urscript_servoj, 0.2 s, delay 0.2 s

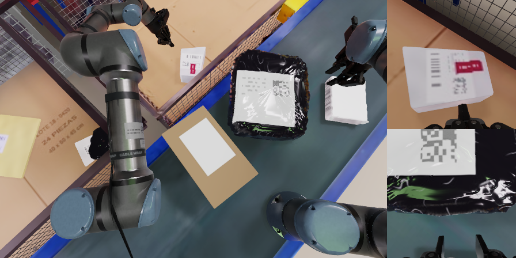R joints -95 -90 -117 -65 103 -92, 435 -413 556, -1 23 -97, 100 -6 -2, 39. L joints -80 -169 -40 -81 60 110, 814 176 217, -20 -54 -82, -98 14 14, 0. Camera 75 -1 1147, 27 4 -96, 5 -100 -2
servoj([-1.6582, -1.5726, -2.0423, -1.1264, 1.8035, -1.6029]) # right
rq_move(140) # right
servoj([-1.4036, -2.9427, -0.6951, -1.4074, 1.0495, 1.9260]) # left
rq_move(254) # left

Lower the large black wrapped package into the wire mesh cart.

servoj([-1.7123, -1.5098, -2.1218, -1.1062, 1.8170, -1.6647]) # right
rq_move(141) # right
rq_move(255) # left
